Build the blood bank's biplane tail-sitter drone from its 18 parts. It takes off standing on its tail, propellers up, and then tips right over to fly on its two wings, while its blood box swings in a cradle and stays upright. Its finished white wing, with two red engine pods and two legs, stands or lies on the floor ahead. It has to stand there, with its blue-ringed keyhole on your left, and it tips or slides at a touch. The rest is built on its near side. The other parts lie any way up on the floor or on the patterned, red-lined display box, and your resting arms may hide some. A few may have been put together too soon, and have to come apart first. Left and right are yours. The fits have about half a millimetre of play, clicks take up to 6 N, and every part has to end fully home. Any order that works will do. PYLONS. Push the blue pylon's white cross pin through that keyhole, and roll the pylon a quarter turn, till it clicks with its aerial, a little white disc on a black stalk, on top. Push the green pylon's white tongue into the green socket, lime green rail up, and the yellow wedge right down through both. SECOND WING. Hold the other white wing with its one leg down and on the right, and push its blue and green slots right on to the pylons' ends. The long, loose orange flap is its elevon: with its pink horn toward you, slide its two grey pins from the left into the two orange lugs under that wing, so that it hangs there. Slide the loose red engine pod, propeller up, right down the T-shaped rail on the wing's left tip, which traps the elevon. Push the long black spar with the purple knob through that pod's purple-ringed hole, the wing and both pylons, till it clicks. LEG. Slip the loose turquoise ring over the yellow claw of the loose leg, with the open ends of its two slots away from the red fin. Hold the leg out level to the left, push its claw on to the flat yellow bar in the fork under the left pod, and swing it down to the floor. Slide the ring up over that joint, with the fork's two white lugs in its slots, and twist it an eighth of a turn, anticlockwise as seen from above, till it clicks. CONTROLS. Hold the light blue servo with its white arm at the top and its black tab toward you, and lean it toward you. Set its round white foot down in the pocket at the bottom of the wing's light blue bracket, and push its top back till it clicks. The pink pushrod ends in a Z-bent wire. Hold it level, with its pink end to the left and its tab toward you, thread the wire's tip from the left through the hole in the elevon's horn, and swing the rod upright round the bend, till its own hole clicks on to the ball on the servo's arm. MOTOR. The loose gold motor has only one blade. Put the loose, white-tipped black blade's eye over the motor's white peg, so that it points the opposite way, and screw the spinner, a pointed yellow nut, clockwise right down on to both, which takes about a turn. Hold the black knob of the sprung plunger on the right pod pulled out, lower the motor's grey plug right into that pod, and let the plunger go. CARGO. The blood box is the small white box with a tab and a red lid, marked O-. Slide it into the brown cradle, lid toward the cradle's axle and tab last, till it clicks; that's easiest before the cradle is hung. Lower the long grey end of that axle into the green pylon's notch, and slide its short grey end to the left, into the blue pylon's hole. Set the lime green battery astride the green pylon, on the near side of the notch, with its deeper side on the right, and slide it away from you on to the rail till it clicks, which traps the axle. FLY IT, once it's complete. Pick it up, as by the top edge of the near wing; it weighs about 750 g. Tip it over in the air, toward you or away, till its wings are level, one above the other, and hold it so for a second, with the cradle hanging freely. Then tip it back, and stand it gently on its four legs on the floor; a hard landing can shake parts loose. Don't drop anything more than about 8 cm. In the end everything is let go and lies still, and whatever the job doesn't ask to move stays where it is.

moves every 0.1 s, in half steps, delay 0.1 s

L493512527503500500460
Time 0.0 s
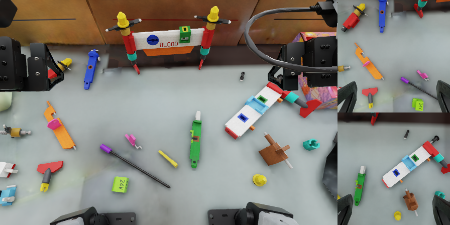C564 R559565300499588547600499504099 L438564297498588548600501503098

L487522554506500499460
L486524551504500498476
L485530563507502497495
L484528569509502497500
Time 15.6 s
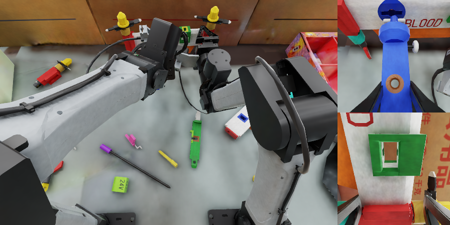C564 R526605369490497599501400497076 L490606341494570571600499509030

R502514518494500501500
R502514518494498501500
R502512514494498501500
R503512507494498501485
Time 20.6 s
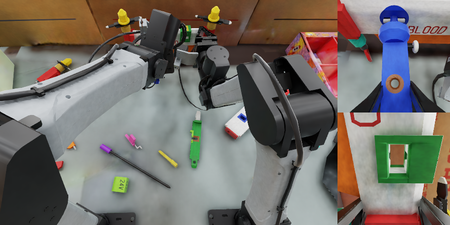C564 R526607372490499599502400499062 L489606345493570571599500510030

L503500495
L503500495
L503500495
L503500495
L502500494
L501500496
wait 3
L496500495500502500490
L495500494500504500490
L493500493500506500490
L494500488501508498490
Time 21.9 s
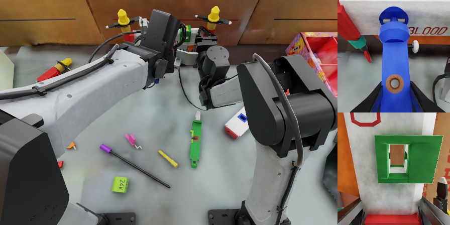C564 R525607372490499599502400499062 L489606346493570571600500510030

L496500492501506498490
L498498496502506497490
hold
L499496502
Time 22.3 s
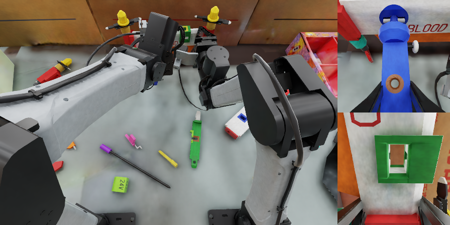C564 R525607372489499599501400499062 L488606345494570571600501508030

L503496502501502496490
L508494503501500496490
L507494505498500499490
L505494506497502500490
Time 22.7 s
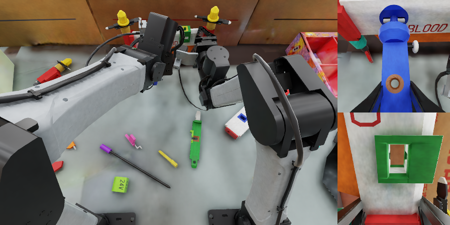C564 R525607372489499599501400499062 L488606345494570571600501507029

L503496507499504502490
L499502509502506501490
L502502511502504497490
L504502515503500492490
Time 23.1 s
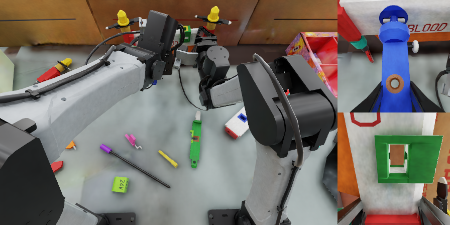C564 R525607372489499599501400499062 L488606345494570571600502506029

L505502513503500492490
L505500513505500493490
L506502512503498495490
L505502511503498495490
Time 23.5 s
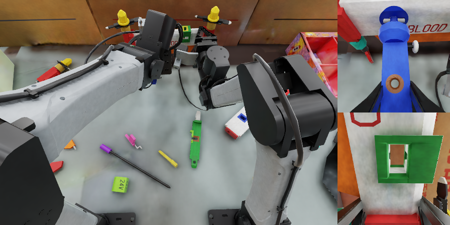C564 R525607372490499599501400499062 L488606345495571571600502506029

L505502511503498495490
L505502511
L505502511
L504502508
L504500505
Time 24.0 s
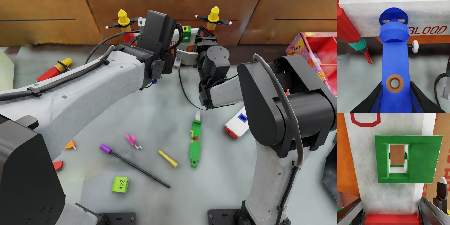C564 R525607372490499599502400499062 L488606346495570572600500506029

hold
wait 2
L505498503500498500490
L507496507500496500490
L503494509498498503490
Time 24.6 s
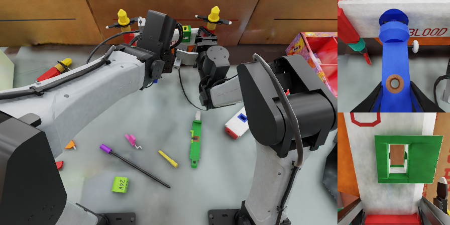C564 R526607372490499599502400499062 L489606347495569572600499507029

L498492510493502507490
L491494509495506507490
L491498509498508506490
L492500504499510504490
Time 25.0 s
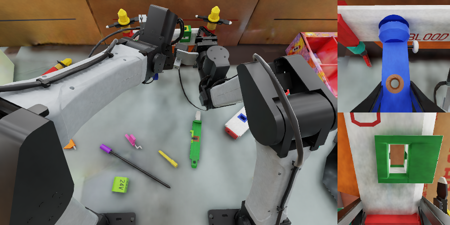C564 R526607372490499599502400499062 L488606349494570571600500508029

L495500507500504503490
L499500509503500500490
L500500507
L498498506
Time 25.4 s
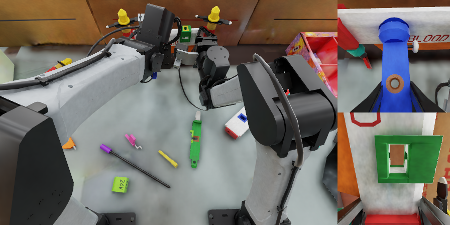C564 R526607372490499599502400499062 L488606350496570571600500506029

L500498507
L498498506
L500498507
L500498507
L499498504
L499498504
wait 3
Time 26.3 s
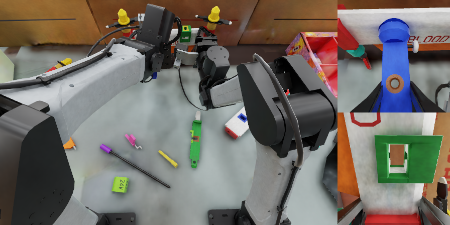C564 R526607372490499600502400499062 L488606350496570572600500506029

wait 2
L502498501502500487490
L502498501502500472490
L504498501503500461490
L504498498504500456490
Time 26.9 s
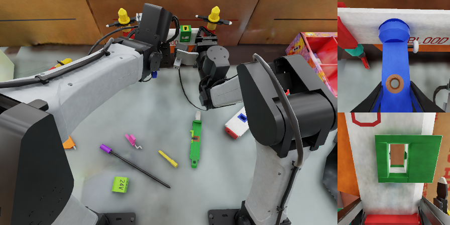C564 R526607372490499600501400499062 L488606351500570572600494506029

L507496493503500453490
L506494492504498452490
L507494493502498448490
L507492493502496445490
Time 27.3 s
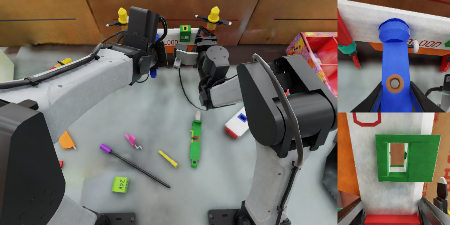C564 R526607372490499600501400499062 L488606352512567573597478503029

L510490492500494441490
L513490492499492438490
L513490492499492438490
L513490492499494438490
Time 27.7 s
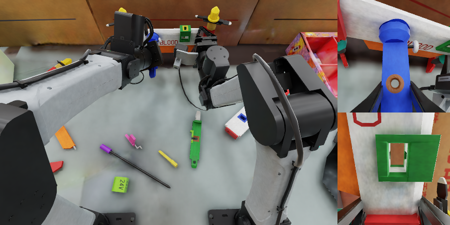C564 R526607372490499600501400499062 L488606352527562573591458502029

L513490492499494438490
L514490490498494440490
L514490490498494440490
L511490491497494442490
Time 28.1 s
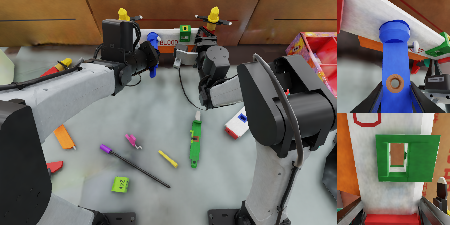C564 R526607372490499600501400499062 L489606352540553574579439501030

L511490491497496442490
L513490492497498444490
L512490494497498444490
L510490492499498446490
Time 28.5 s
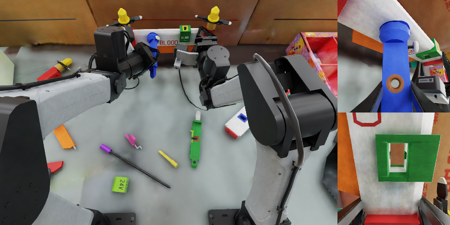C564 R525607372489499599501400499062 L489605352551542575563422502030

L510488492499498446490
L510488492499500446490
L510488492498500443490
L510488492498500440490
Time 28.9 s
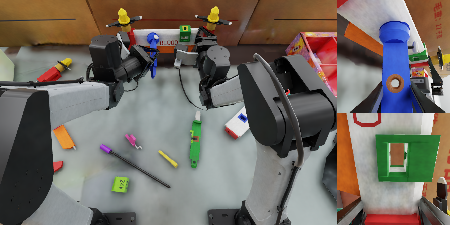C564 R526607372489499599501400499062 L489605352559529575543410501030

L510488492498500440490
L509488491498500440490
L507486493498500440490
L505488493499500438490
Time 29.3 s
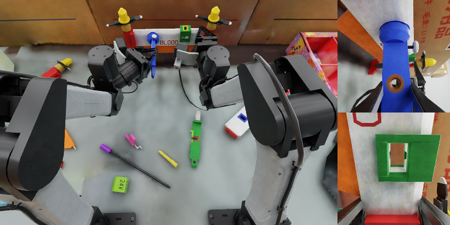C564 R526607372490499599501400499062 L489604352565511575518402499030

L503490492498500454490
L502490490496498471490
L502492490496498485490
L502496490496498492490
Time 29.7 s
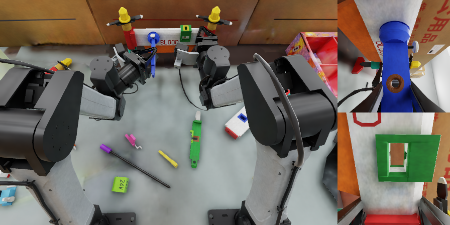C564 R526607372490499600501400499062 L489603352567498574497400499030

L501496491499498494490
L501496491
L503496492
L502496494
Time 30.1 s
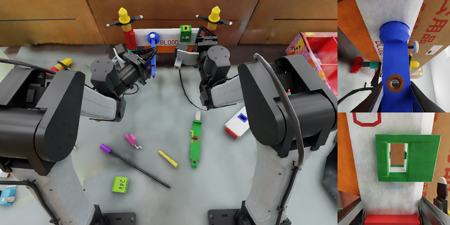C564 R526607372489499599501400499062 L489603352566497575495400500030

L502496497
L502496497
L502498497
L502496497
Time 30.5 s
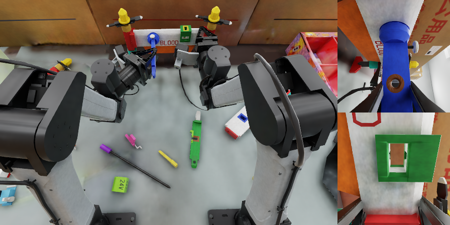C564 R526607372489499599501400499062 L489603351566496575495400500030

hold
hold
hold
hold
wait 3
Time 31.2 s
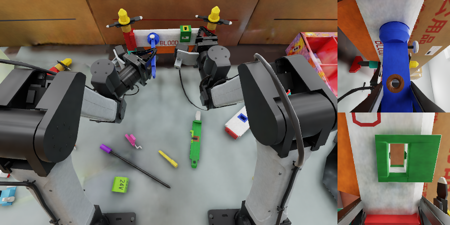C564 R526607372489499599501400499062 L489603351566496575494400500030

hold
hold
L502498501500500500520
L500498500500500500520
L500500500500500500518
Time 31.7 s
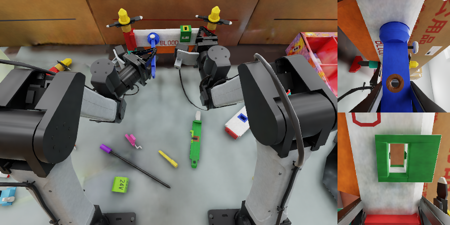C564 R526607372490499599502400499062 L489602351566496575494400500039

L502508501
L500514503
L500514503
L499514502
L499514502
L499514502
L499512502
L499512502
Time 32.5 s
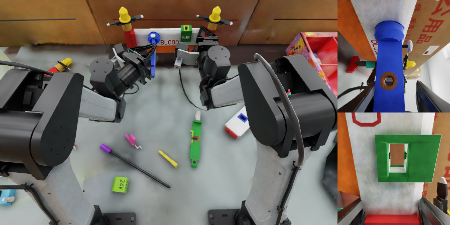C564 R526606372490499600502400499062 L489601351566495575494400499049

L499510502
L499506502
hold
hold
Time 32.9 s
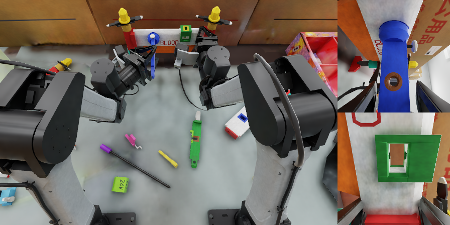C564 R526607372490499599502400499062 L489602351566496575494400501049

hold
hold
hold
R499498502500500500514
R499498502500500500514
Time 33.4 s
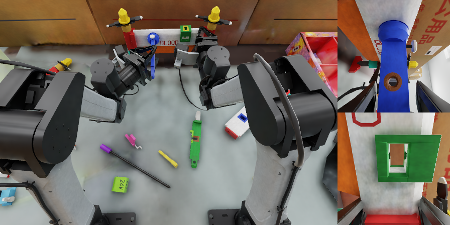C564 R526607372490499599501400499062 L489602351566496575494400500049

R499498502500500500513
R499486502
R499486502
R497486500
R497486500
R499488502
R499488502
R499488502
R497488500
R499488502
R499488502
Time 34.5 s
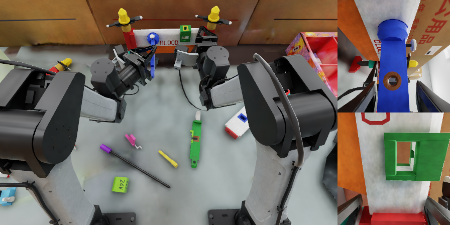C564 R526608372490501600501400501075 L489602351566496575494400500049

R499490502
R499490502
R497494500
hold
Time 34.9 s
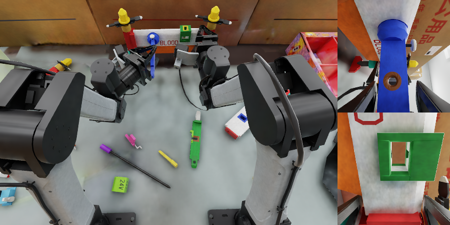C564 R526607373490500600501400500075 L489602351566496575494400500049

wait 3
R500500486 L492500490
R501502474 L484500481
R500502451499500502479 L475502466
R501500432499500502479 L464500453
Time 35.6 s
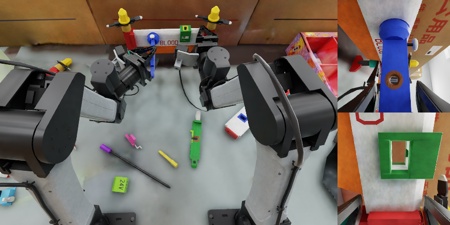C564 R526607371490498600501400499070 L489604350566498575494400502049

R487494442490498510488 L458488449507500500500
R473492459482498519492 L457476450509500501500
R460488470478496528492 L466472476508498506500
R455482471475496536492 L476472496508496510500
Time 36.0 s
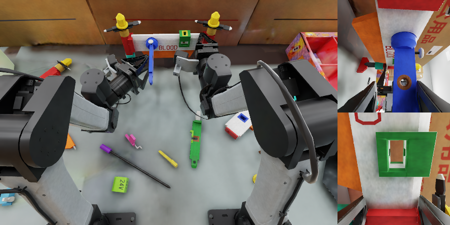C564 R525606365491501600503400501062 L482606344565499576495400503049

R451478466476496542490 L484470513507494515500
R453476462475498543490 L482474522505490518500
R448474456475498546490 L479478527502488521500
R441470452476496549490 L478488528498488523500
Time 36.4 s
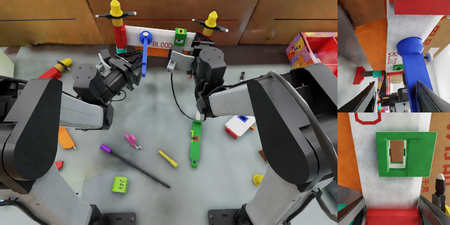C564 R521604362493511599516402512062 L479601346563499578501400498049

R426464441475492553490 L474502526492486521500
R413458432474488558490 L477516523486486520500
R418454426475492556490 L489520509488492514500
R437448427478496553490 L500510500491498509500
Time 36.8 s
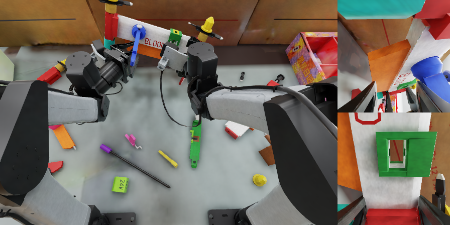C564 R513603354491525596533409526062 L474599351556505583511401499049

R457456429479504554490 L505498496
R447456426483504559490 L509494494
R436468421484506565490 L510496492
R425478416485506570490 L513498492495504497500
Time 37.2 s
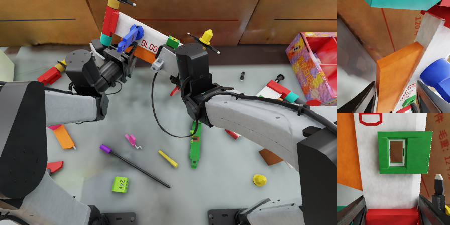C564 R511604345497539592545419537062 L473600352553508584516401500049

R426476431491500565490 L516500491496506495500
R427486430490500564490 L516502491496506495500
R446494428484506557490 L510494492
R453492435488504548490 L509492494
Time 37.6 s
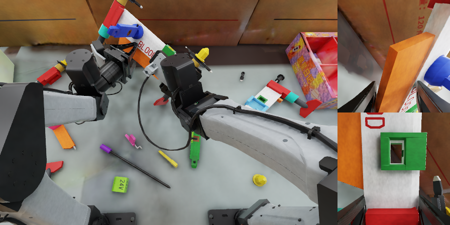C564 R505606335494546588565434539062 L474601352554510583514401503049

R455498425486506544490 L505492496
R453504414485506543490 L499490502
R454502419485502539490 L493490503506496502500
R456508413484504537490 L488488506506494502500
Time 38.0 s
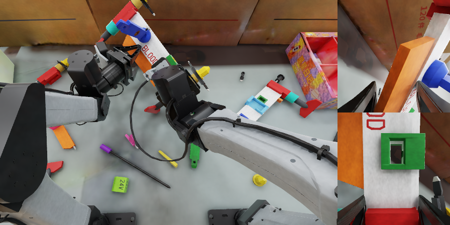C564 R503609327498552585579449533062 L477601350559510580513401503050

R457516404482504536490 L482488512506490502500
R462518405483502532490 L481490513504490501500
R471524399481504528490 L477492516503486502500
R478528392479506527490 L477494516502486501500
